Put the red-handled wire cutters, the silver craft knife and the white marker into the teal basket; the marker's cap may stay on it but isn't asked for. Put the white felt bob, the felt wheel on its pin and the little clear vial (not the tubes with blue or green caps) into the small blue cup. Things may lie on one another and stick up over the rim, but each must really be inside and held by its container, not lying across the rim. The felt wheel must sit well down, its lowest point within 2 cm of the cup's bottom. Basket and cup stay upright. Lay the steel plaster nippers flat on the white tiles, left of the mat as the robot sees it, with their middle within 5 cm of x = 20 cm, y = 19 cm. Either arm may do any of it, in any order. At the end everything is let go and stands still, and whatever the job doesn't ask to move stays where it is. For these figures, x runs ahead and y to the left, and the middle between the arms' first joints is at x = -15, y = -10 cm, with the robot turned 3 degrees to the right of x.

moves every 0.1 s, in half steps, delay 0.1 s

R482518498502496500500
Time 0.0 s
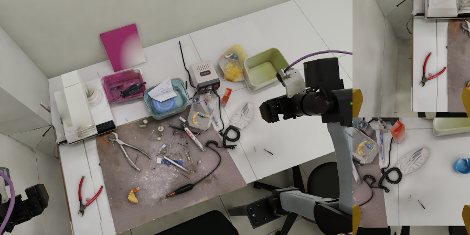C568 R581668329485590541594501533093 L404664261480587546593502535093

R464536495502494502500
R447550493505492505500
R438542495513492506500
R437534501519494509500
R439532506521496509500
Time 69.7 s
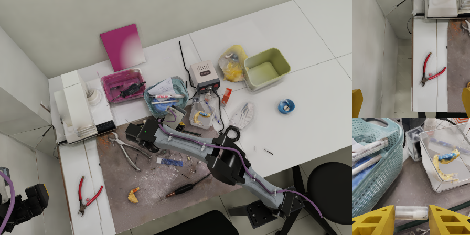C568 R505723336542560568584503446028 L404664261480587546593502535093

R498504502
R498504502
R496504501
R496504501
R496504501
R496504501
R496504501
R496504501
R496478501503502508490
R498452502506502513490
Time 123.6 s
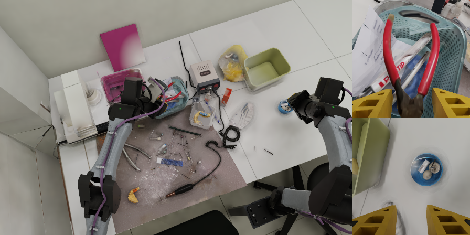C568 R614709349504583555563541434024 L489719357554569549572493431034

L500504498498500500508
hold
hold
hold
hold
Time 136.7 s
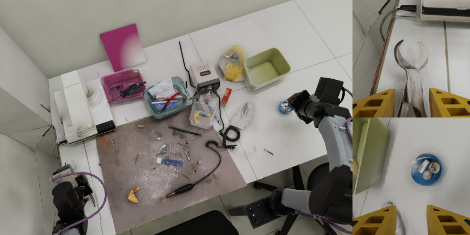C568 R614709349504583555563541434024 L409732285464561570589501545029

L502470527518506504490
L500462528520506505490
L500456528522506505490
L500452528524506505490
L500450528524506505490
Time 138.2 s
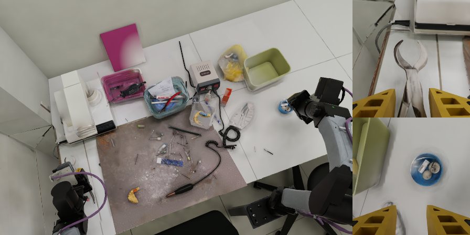C568 R614709349504583555563541434024 L409728289465555576591499542028

hold
L500504498
L500504498
L502504498
L502504498
L500504498
L498504498
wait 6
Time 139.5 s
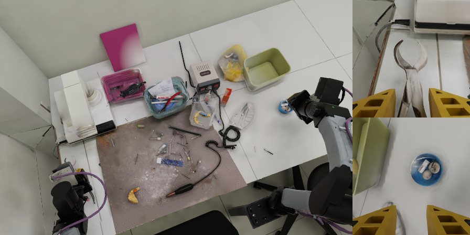C568 R614709349504583555563541434024 L409728289466556575591500542028

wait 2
L500518502496500497490
L500532502490500497490
L502534502490500497490
L502542500488500496490
L503546496488500496490
L500544498488500496490
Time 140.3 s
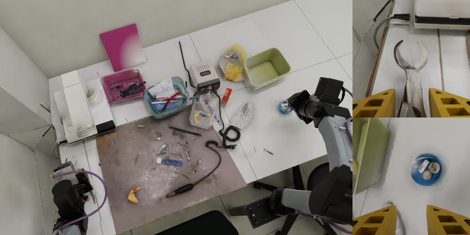C568 R614709349504583555563541434024 L409731289466559574591500542028

L500538500490500497490
L498530502492500497490
L500530502492500497490
L500534500492500497490
L502536498492500497490
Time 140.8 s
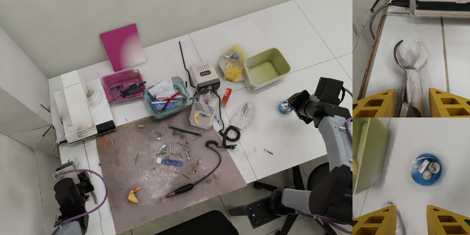C568 R614709349504583555563541434024 L409736289467562571591501542028

L503530496494500497490
L502520500
L500514500
L500514500
L500514500
L502514500
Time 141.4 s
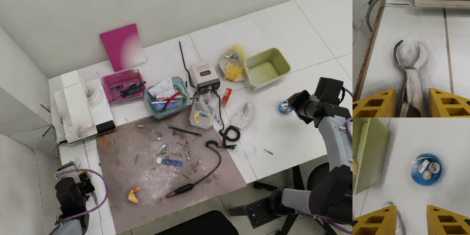C568 R614709349504583555563541434024 L409738288467564569591501542028

L500512502498500500514
L500506502500500500509
L500504500500500500508
L503512492
L504518488492500497500
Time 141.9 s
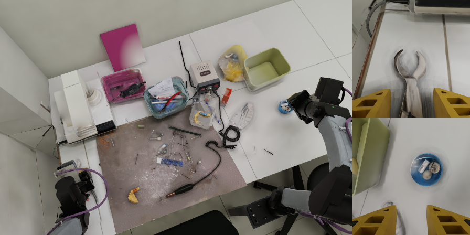C568 R614709349504583555563541434024 L409737290467562571591501542037

L504518486492500497500
L504514488492500497500
L504512488494500497500
L504512488494500497500
L504512488494500497500
L504512488494500499500
L503510490
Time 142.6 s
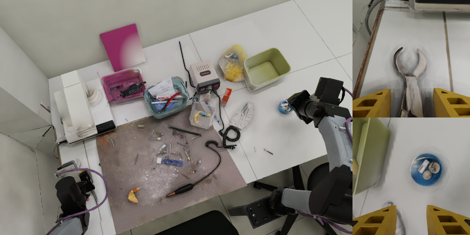C568 R614709349504583555563541434024 L409738290467563570591501542037

L501508492
L501506494
L501504494
L503504496
hold
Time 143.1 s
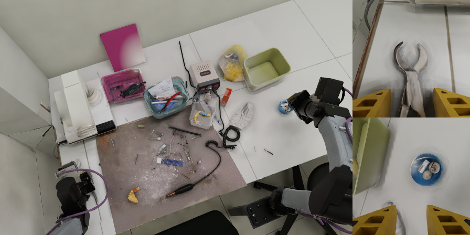C568 R614709349504583555563541434024 L409739289467565569591501542037

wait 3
L500478502506500501500
L500460502512500504500
L500436502520500505500
L499414506525500508500
L500404500529500508500
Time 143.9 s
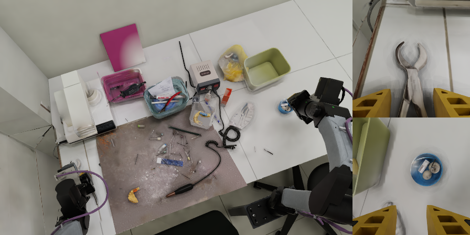C568 R614709349504583555563541434024 L409736288467562571591501542037

L503408490529500508500
L510424469527500508500
L516434458525500508500
L513448461521500507500
L508456475518500504500
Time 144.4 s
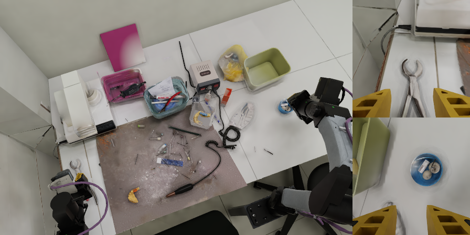C568 R614709349504583555563541434024 L411723283464549580591499542037

L506466487514500504500
L506474489512500504500
L506476489510500503500
L506474489512500504500
L506470489512502504500
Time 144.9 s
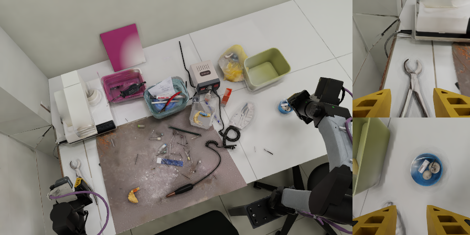C568 R614709349504583555563541434024 L412720279464544582591498542037

L505474493510502503500
L502478498508500501500
L502482502506500501500
L500486502
L502484502
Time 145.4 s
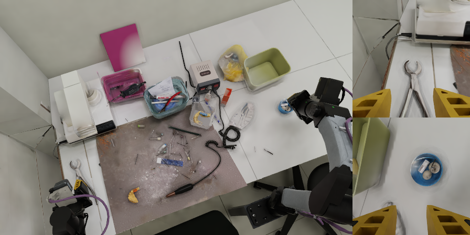C568 R614709349504583555563541434024 L413718277463542583591497542037

L502484502506500501500
L500484502
L500488502
L502494502
L500496502
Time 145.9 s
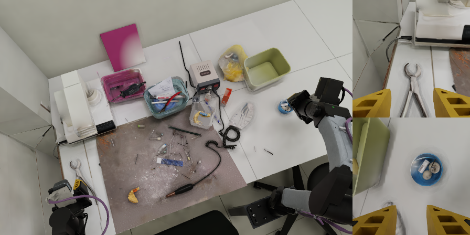C568 R614709349504583555563541434024 L413717277463540584591497541037

hold
hold
hold
hold
hold
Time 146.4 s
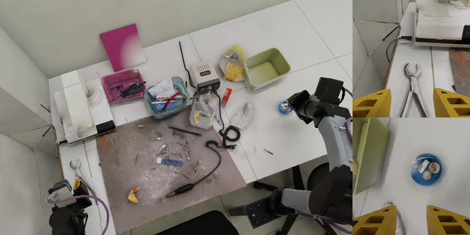C568 R614709349504583555563541434024 L413717277463540584591497541037

hold
hold
hold
hold
hold
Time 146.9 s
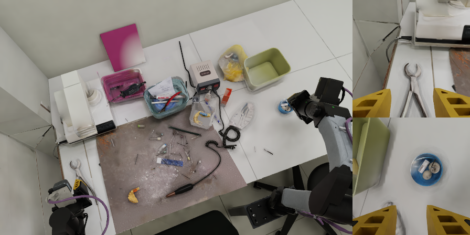C568 R614709349504583555563541434024 L413717277463540584591497541037

hold
hold
hold
hold
hold
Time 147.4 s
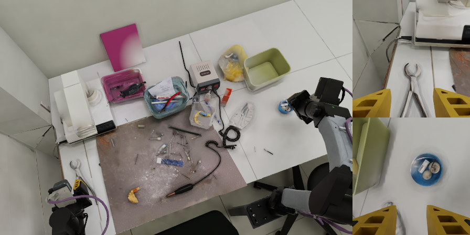C568 R614709349504583555563541434024 L413717277463540584591497541037

done
